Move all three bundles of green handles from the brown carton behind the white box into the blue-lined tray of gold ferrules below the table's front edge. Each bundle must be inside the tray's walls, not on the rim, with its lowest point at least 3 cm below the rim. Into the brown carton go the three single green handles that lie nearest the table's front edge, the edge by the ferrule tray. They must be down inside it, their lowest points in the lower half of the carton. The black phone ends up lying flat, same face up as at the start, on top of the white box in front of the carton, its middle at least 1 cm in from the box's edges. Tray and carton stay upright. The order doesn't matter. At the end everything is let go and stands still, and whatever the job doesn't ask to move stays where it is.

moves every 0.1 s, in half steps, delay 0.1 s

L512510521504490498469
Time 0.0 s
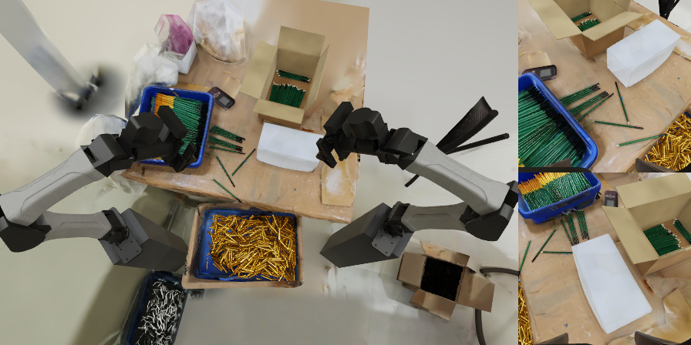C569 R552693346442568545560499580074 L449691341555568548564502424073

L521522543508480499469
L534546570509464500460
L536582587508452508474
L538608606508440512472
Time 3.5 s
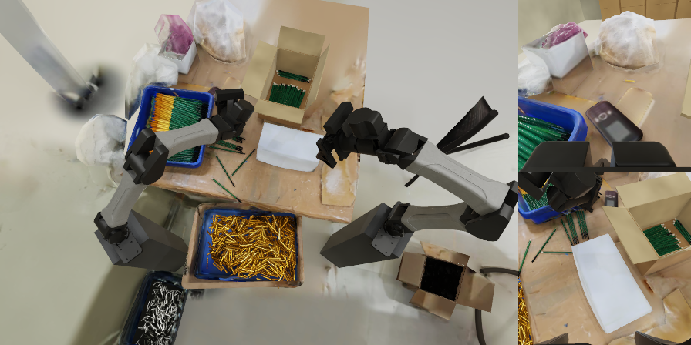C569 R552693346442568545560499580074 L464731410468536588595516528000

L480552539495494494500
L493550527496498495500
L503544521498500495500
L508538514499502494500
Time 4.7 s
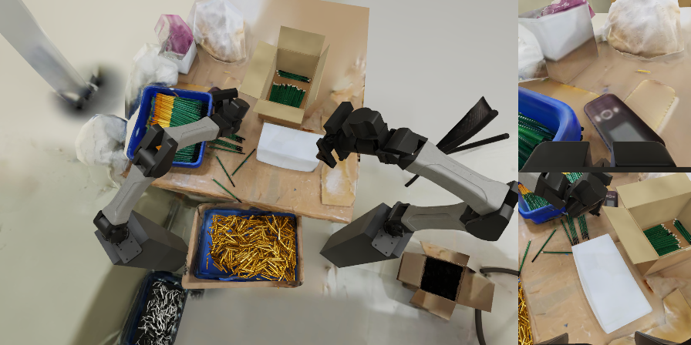C569 R552693346442568545560499580074 L460745416465537586594514533000

L500526496496502500500
L500526496494502501500
L500526496494502501500
L500524496496504500500
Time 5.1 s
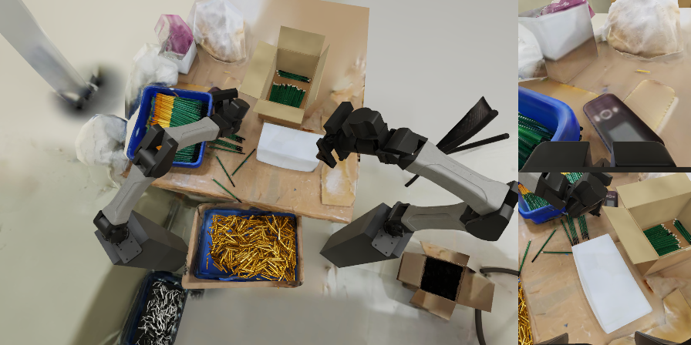C569 R552693346442568545560499580074 L460746416465537586594514533000

L501514497
L500516496
L498514496
L498514496
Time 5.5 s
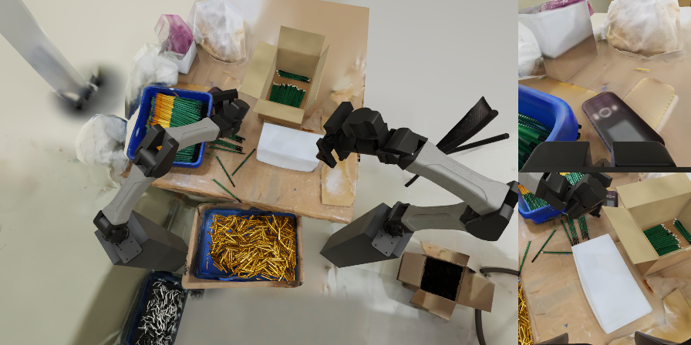C569 R552693346442568545560499580074 L460747416465537586594513533000

L498514496
L498514496
L498514496
L498514496
L498512496
L498512496
L498502496
L498490496
L505490496497504497500
L511490495499506492500
L515490495501508487500
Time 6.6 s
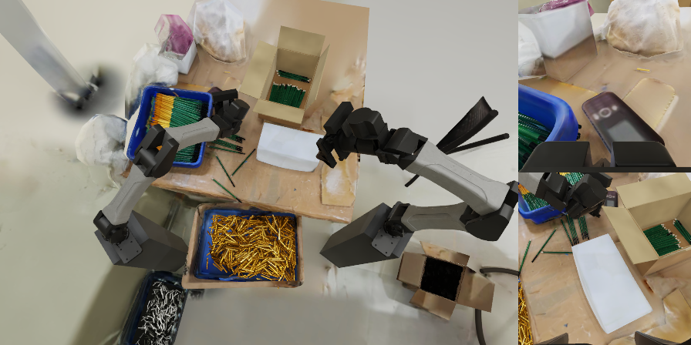C569 R552693346442568545560499580074 L460747416465537586594513533000

L520492496502510484500
L526490495501512482500
L531490497500512480500
L538490501500514476500
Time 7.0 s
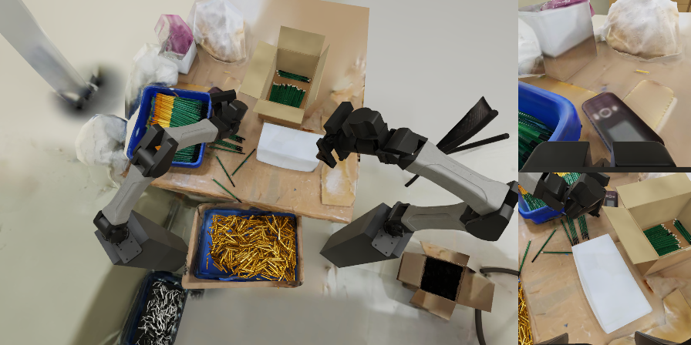C569 R552693346442568545560499580074 L460747416467536587594509532000

L543490503501516473500
L548490505500518471500
L549490507500520471500
L552490508500522471500
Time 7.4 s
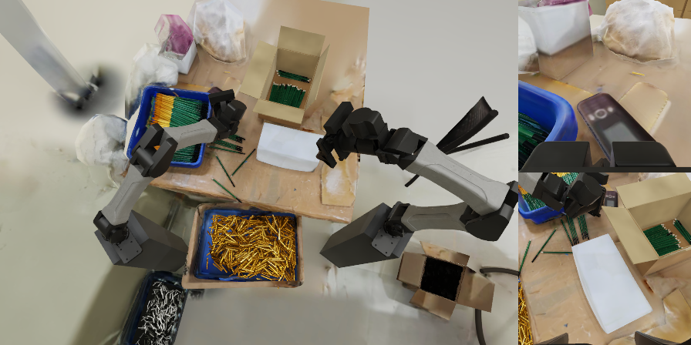C569 R552693346442568545560499580074 L462747418472536589595500530000

L550490508499522474500
L550488508499522474500
L550490508499520474500
L546490510500520476500
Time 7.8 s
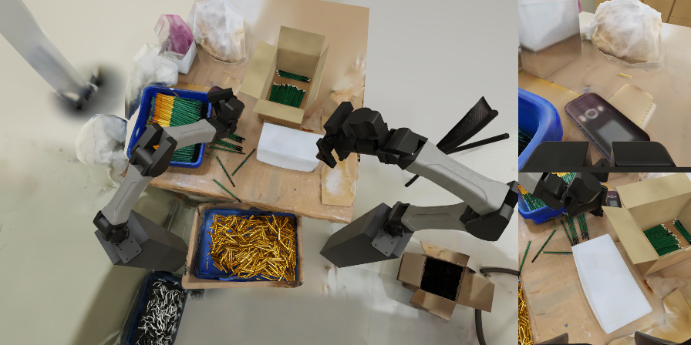C569 R552693346442568545560499580074 L466747420481538591596491525000

L545488513500518476500
L544490515501518478500
L541488519502516479500
L541488523502516479500
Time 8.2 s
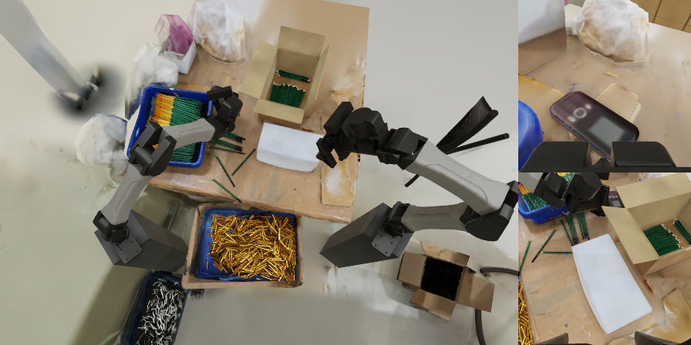C569 R552693346442568545560499580074 L471747422491539591597482518000

L539488529504516479500
L540488535504516481500
L536488537503514481500
L535488539503514483500
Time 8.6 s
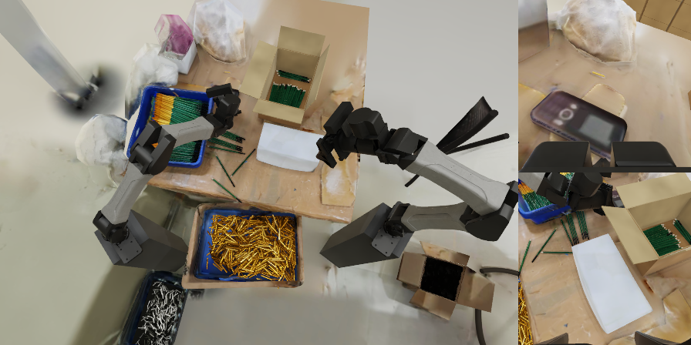C569 R552693346442568545560499580074 L475747425501540592596474511000

L531488541504514485500
L527488541503514488500
L523488542502514490500
L518488540501514493500
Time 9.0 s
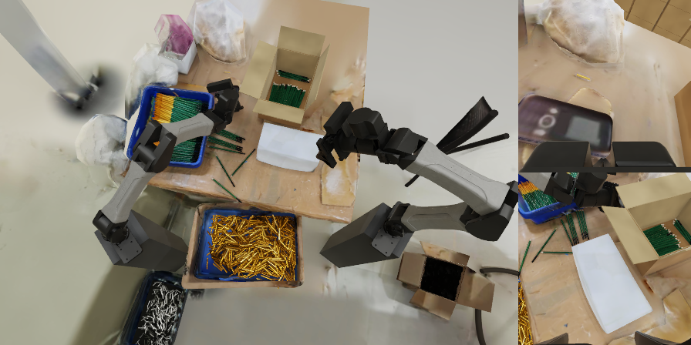C569 R552693346442568545560499580074 L478747431510539592594467504000

L514488537502512495500
L512488536504512498500
L509488535503512501500
L506488532503510503500
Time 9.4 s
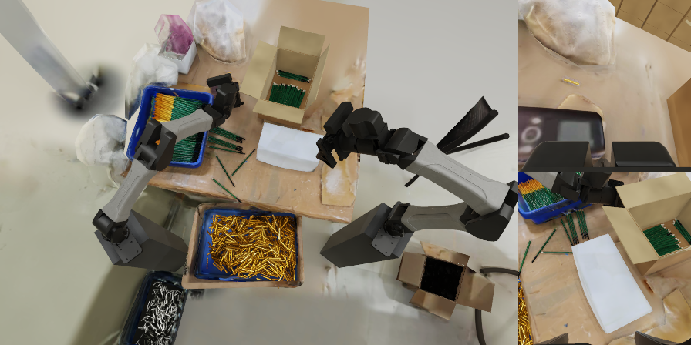C569 R552693346442568545560499580074 L480747436517539590593464498000

L503488531503508503500
L500488530504508505500
L499488531504506505500
L496488530504506505500
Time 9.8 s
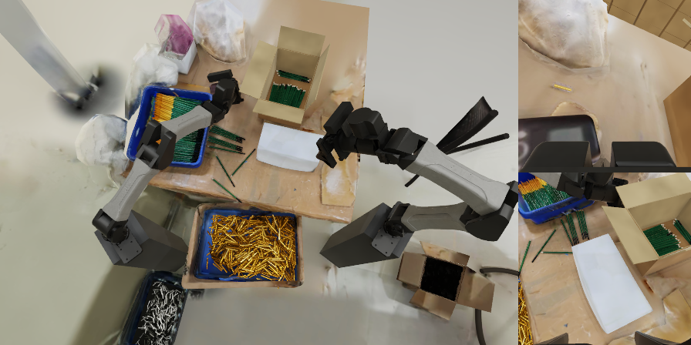C569 R552693346442568545560499580074 L481747439522540589593464493000

L495488528504506505500
L494488527505504506500
L494488527505504506500
L494488520505502506500
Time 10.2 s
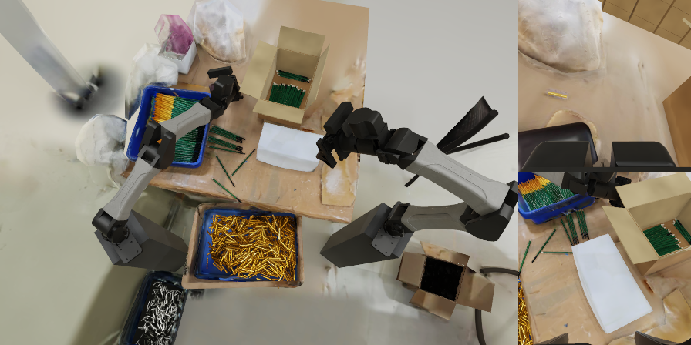C569 R552693346442568545560499580074 L481747442526540588593464489000

L494488516506500504500
L494488511506498504500
L494488511506496504500
L493488510503496503500
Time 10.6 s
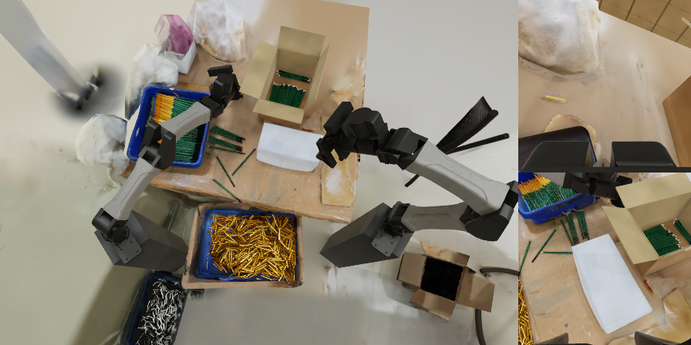C569 R552693346442568545560499580074 L481747443527540588593465488000

L494488511505496502500
L495488509505496502500
L494488507
L494490507
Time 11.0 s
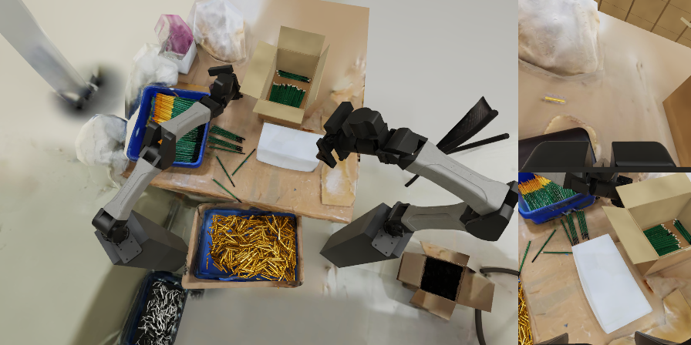C569 R552693346442568545560499580074 L481747443527540588593466487000

L494490507
L496490506
L497490503
L497490503
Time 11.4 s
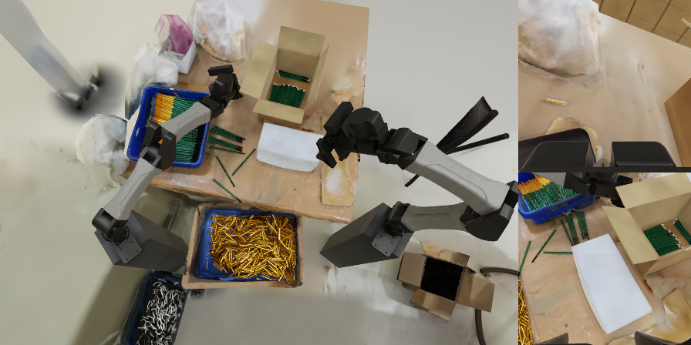C569 R552693346442568545560499580074 L481747444526539588593467488000

L499492503
L501492502
L503492501
L501492502
L501492502
L503494501
L503494501
L503494501
L502494499
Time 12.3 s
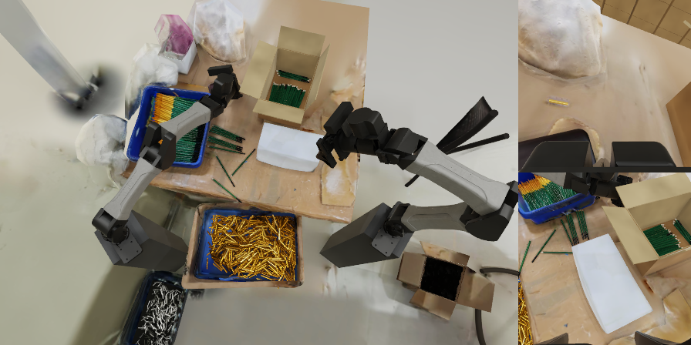C569 R552693346442568545560499580074 L480746444525539589594467489000

L502496499
L504498498
L504498498
L504498498
L504498498
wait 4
L502460504505500496500
L501424506510500493500
L493392510516502491500
L485362511518504487500
L477344508518504487500
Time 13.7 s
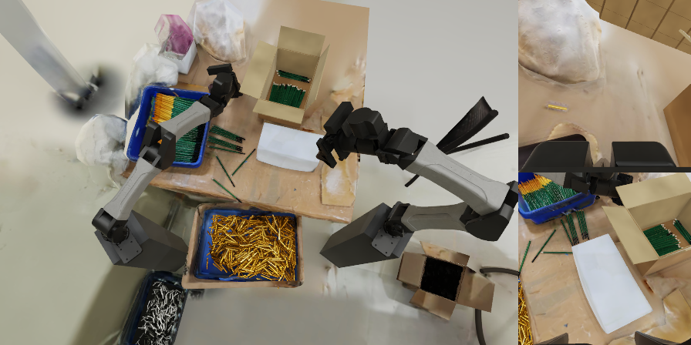C569 R552693346442568545560499580074 L480742445525535590593465488000

L473336508518506487500
L481374502514506492500
L491424495507506497500
L500466489503506501500
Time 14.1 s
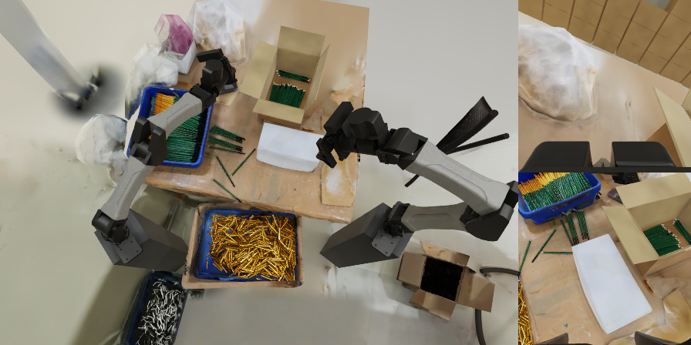C569 R552693346442568545560499580074 L476722449527525593590460485000

L504490485499506503500
L504490485499506503500
L502486486499506503500
L504478489
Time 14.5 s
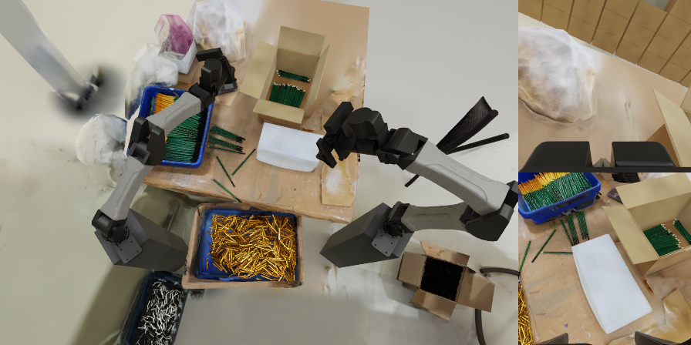C569 R552693346442568545560499580074 L476725448527528592591462485000

L504466494
L503464497
L503476497
L501496497
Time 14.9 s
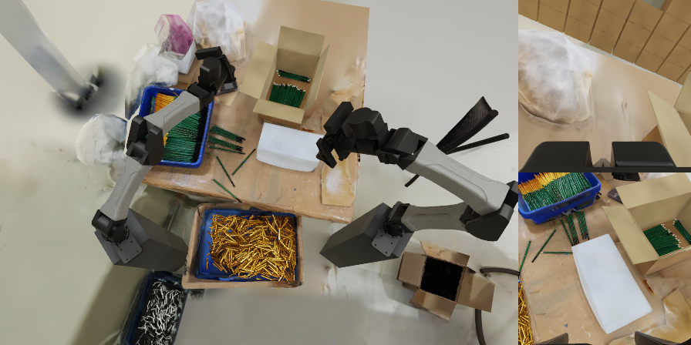C569 R552693346442568545560499580074 L476719447529525592590461482000

L502516499
L502524499
L502522499
L500522500
L493516499497514508500
L487512499498530514500
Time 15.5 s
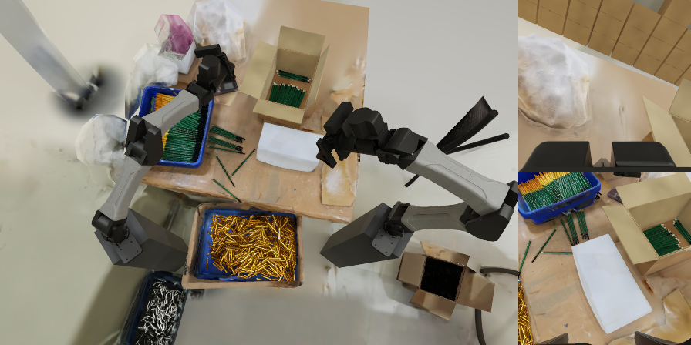C569 R552693346442568545560499580074 L477718447530525592590461481000

L479504498500544520500
L469486503503548521500
L463472501507550521532
L472458497513554518532
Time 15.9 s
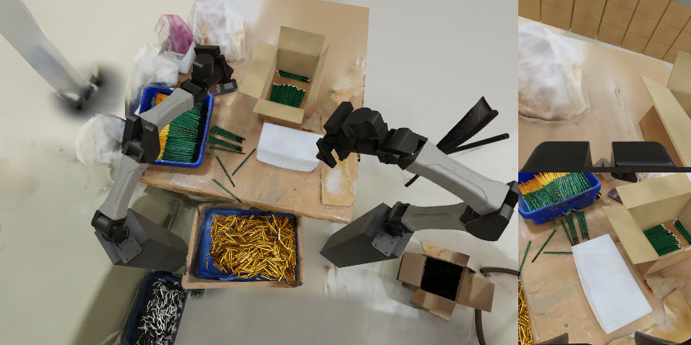C569 R552693346442568545560499580074 L472725446546534582588470463007

L482444493518556516540
L486436489522558514538
L484430488525560513533
L477432488529558511513
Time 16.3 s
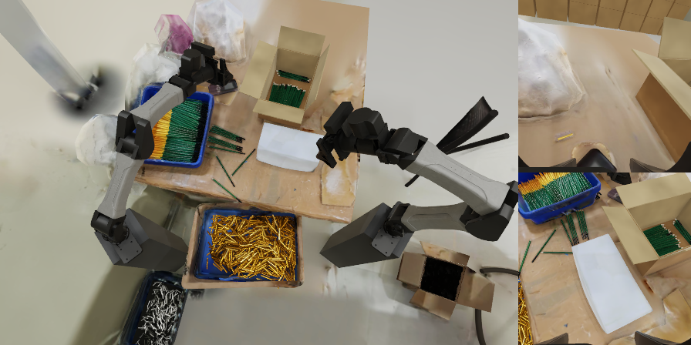C569 R552693346442568545560499580074 L468727444563539567577477440071

L468444486531558510500
L460456483531556510500
L457466477531554510500
L457478471530552509500
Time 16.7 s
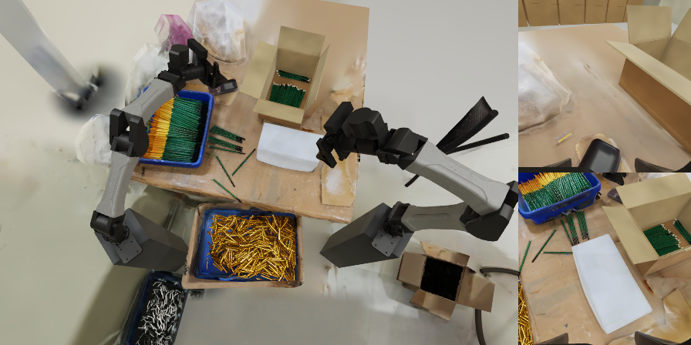C569 R552693346442568545560499580074 L463727442576538553561486422072

L472478477522538505500
L487476486516524502500
L497472493511512500500
L500472496508506499500
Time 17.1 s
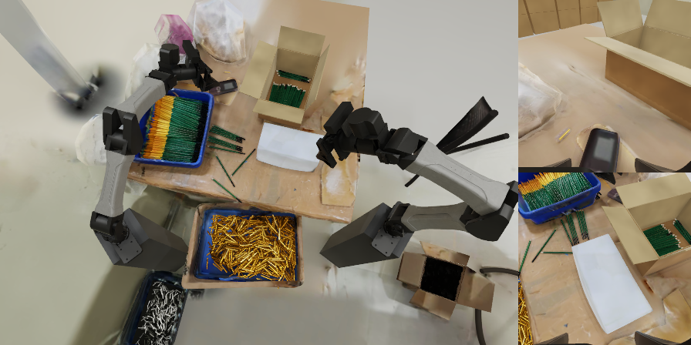C569 R552693346442568545560499580074 L458727439584536542547494412072

L497474499506504499500
L498470501506502499500
L497468503506500499500
L495472504
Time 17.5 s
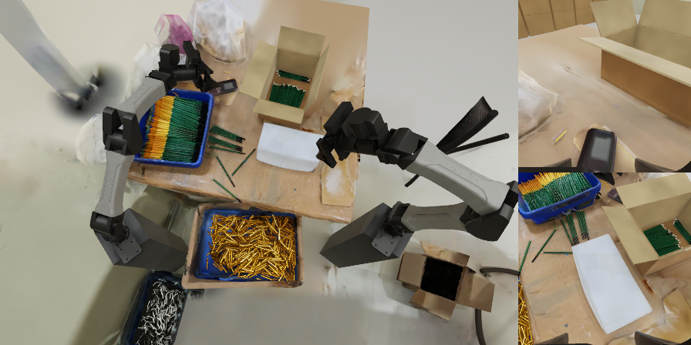C569 R552693346442568545560499580074 L459727438585535540544495411072

L497480503
L497494503
L497504503
L497506503
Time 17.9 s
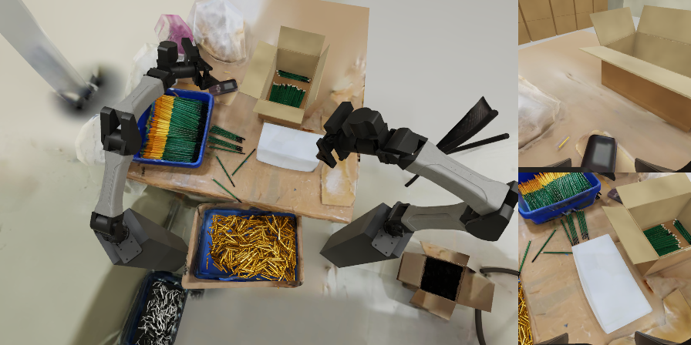C569 R552693346442568545560499580074 L459723438585534541544496410072

L498506505
L498504505
L498504505
L498504505
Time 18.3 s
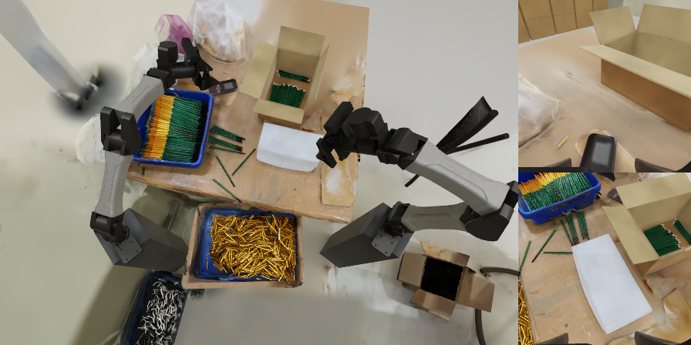C569 R552693346442568545560499580074 L458723438585534540544496410072

L498504505
L500504504
L499506503
L501510502
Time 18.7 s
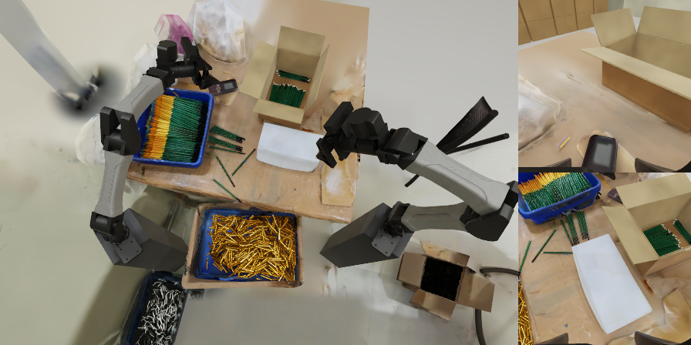C569 R552693346442568545560499580074 L458722439585534541544497410072

L500512500
L500512500
L528512503499494498500
L555510506502488495500
L585518510501480493500
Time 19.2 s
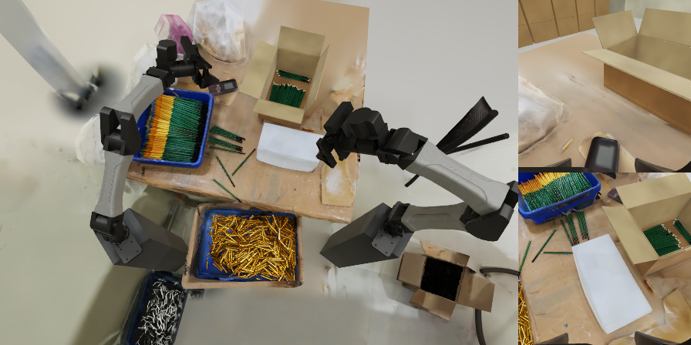C569 R552693346442568545560499580074 L459719442584530545547500412072

L613538502494478492500
L612564501489482496500
L592580505487484499500
L534588513485488505500
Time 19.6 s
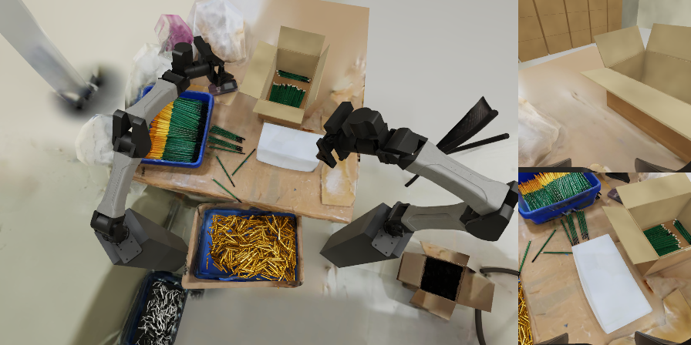C569 R552693346442568545560499580074 L477721442582526551553501415072

L490588517484492509500
L458578519487496510500
L446568517490500511500
L446562511491504510500
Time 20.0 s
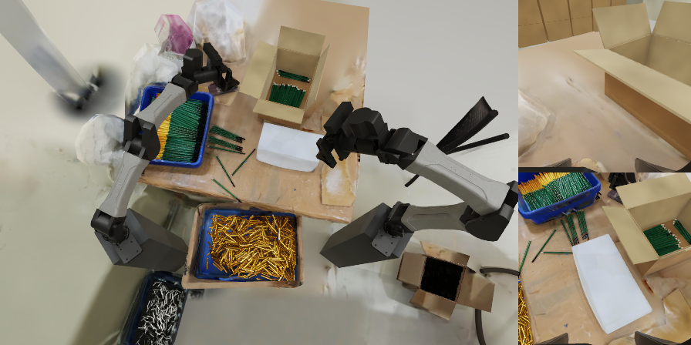C569 R552693346442568545560499580074 L473731444578534552556497417072

L454558505493508510500
L466560493492512508500
L475562489494514507500
L480564485492516508500
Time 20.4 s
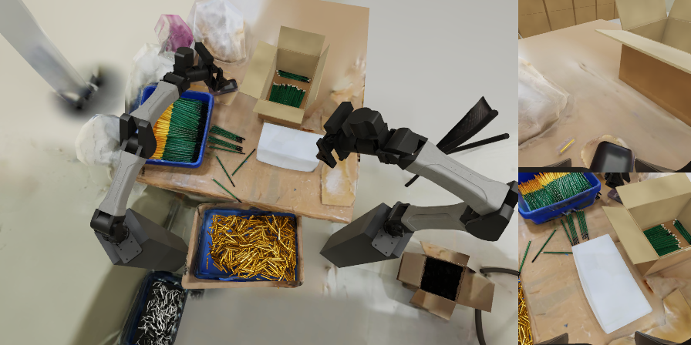C569 R552693346442568545560499580074 L465734447577537551556498417072

L478574481491516509500
L486574482492516508500
L491568484494516507500
L500564485494514505500
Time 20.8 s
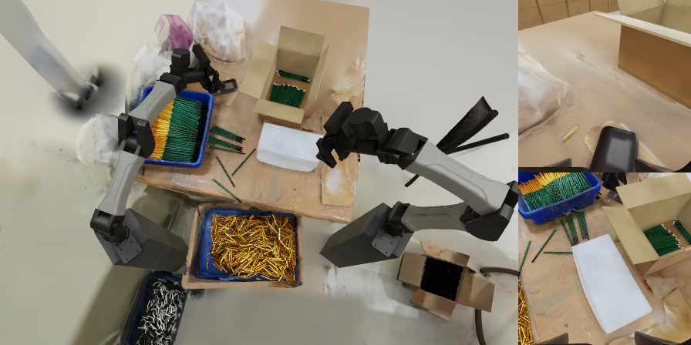C569 R552693346442568545560499580074 L461739445578541547552498415072

L507558486497512503500
L507546486496510502500
L507538486496508502500
L508536488496508500500
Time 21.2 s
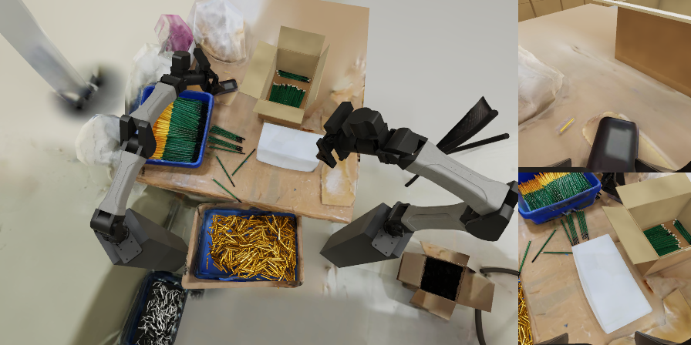C569 R552693346442568545560499580074 L461742445579543544549499413072

L506536489494506501500
L506536489494506501500
L505536487494506501500
L504530489496504500500
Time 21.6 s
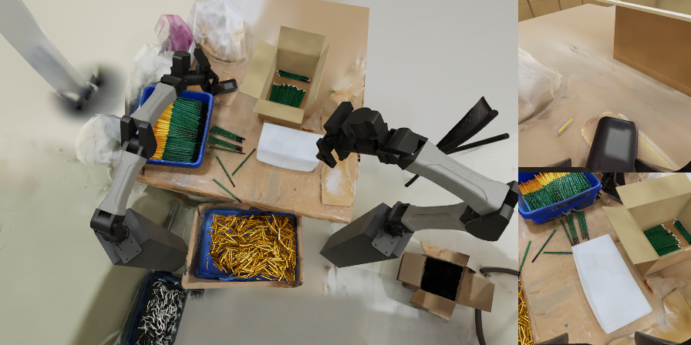C569 R552693346442568545560499580074 L461743445580543543548498412072

L502526490
L502526490
L500526489493500503500
L498524490493498503500
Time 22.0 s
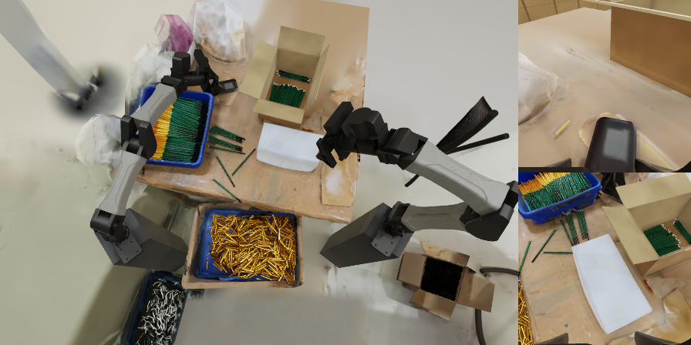C569 R552693346442568545560499580074 L462743445581540542546499411072

L499524492494498505500
L499524492494498505500
L498522495494498505500
L496522495494498505500
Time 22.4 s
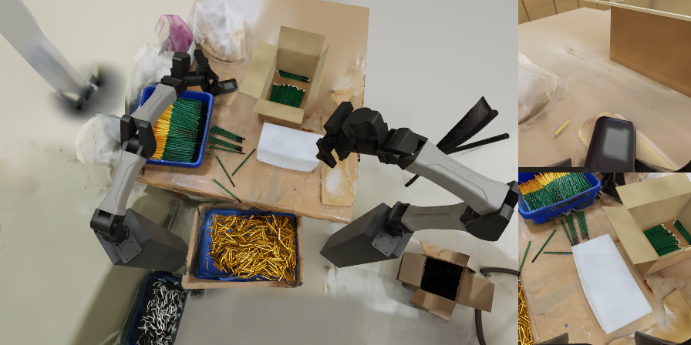C569 R552693346442568545560499580074 L462744444581541541546498411072

L496518500
L500498511
L501496508
L501496506
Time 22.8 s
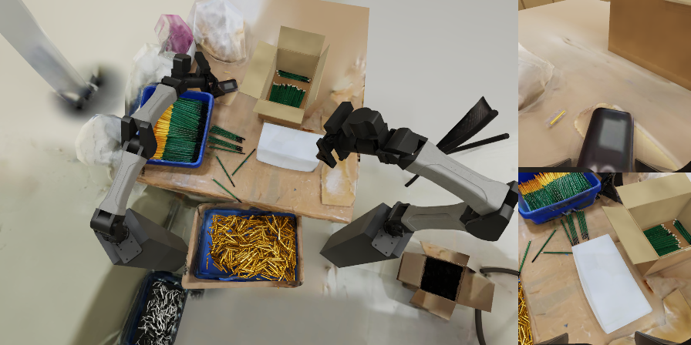C569 R552693346442568545560499580074 L461747443580544540546496411072

L500498504
L500498504
L500498504
L499498503
L501498502
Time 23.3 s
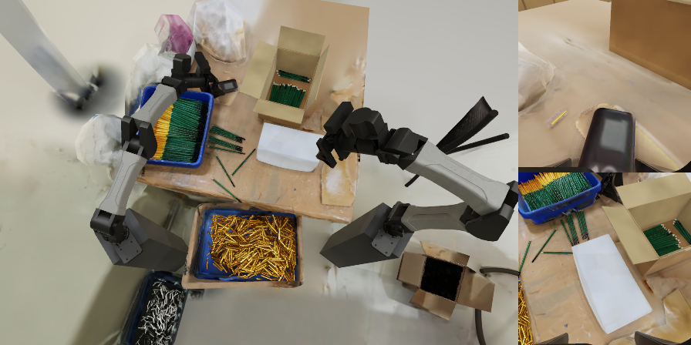C569 R552692346442568545560499580074 L461747443580544541547497412072

hold
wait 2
L500502500
L500508500
L500508500
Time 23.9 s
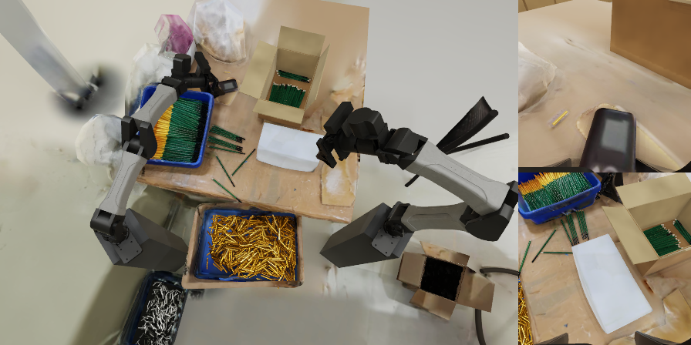C569 R552692346442568545560499580074 L461747444580543541547498412072

L501508497
L500506496
L500506496
L500506496
L500506496
L500506496
L500506496
L500506496
L500506496
L500506496
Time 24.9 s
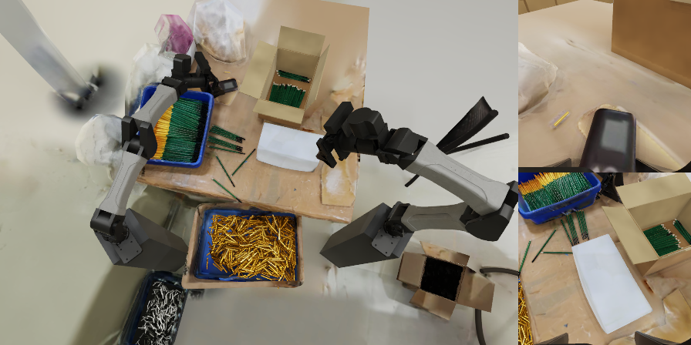C569 R552692346442568545560499580074 L461747444580543542547498412072

L500506496
L500506496
L500504496
L498500496
L498500496497500499460
L498500496497500499460
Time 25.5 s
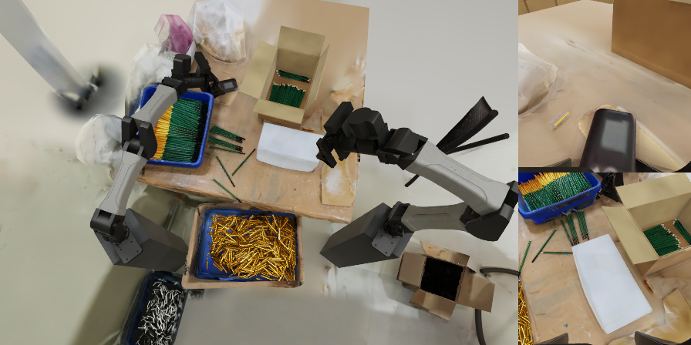C569 R552692346442568545560499580074 L461747445580543542547499412060

L499500494496500500460
L499500494496500502460
L499500494496500502460
L499500494496500502460
